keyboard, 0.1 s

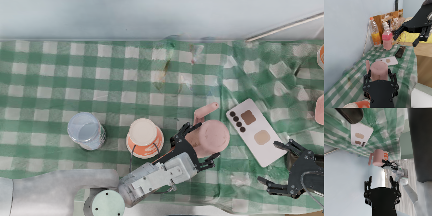R 213 728 83, -76 50 41, -48 0 -88, 69. L 90 808 139, 78 33 54, 51 17 -84, 66. Camera 928, 0 97 26, 100 0 0

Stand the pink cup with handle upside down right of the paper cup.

L> f5 s1 q2 l4 x40
